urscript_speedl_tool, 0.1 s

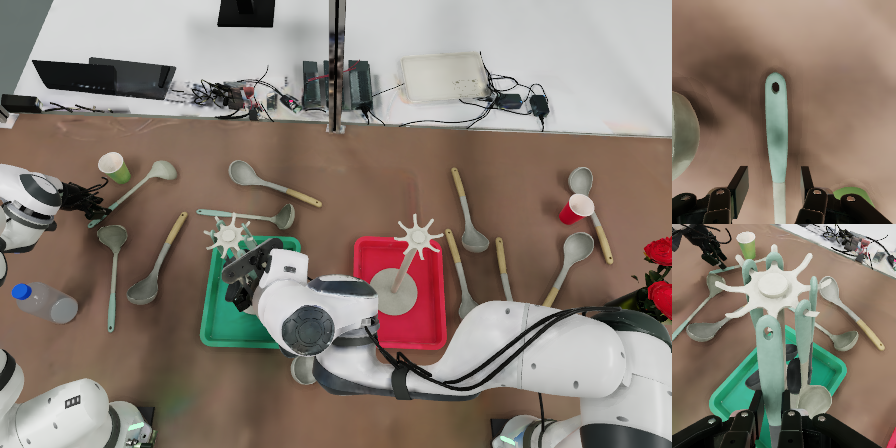R -152 887 282, -35 81 47, 80 0 60, 19. L -696 1216 614, 28 92 26, -68 0 73, 47. Camera 1267, 1 91 42, 100 -2 0

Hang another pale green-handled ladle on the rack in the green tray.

speedl(in_tool([0.000, 0.000, 0.000, 0.00, 0.00, 0.00]), a=5) # right
rq_move(255) # right
speedl(in_tool([0.002, 0.005, 0.002, 0.00, 0.00, 0.00]), a=5) # left
rq_move(117) # left
